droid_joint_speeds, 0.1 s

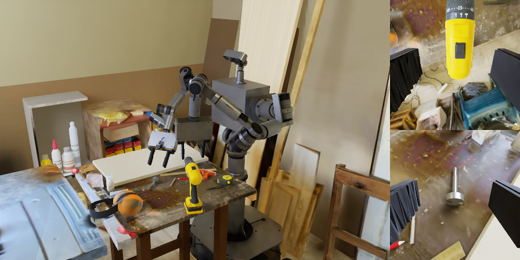R joints 152 -96 -106 -81 18 85 17, 480 24 98, 57 42 -71, 59 -81 0, 72. L joints 1 55 -58 -61 -84 123 63, 490 356 273, -7 -18 -98, -93 37 0, 72. Camera 1237 1479 870, -53 -78 -34, -83 56 0

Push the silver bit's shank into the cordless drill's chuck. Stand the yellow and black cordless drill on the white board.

[-0.03, 0.03, 0.01, 0.00, 0.07, -0.01, -0.05, 0.00, 0.00, 0.00, 0.00, 0.00, 0.00, 0.00, 0.00, 0.00]
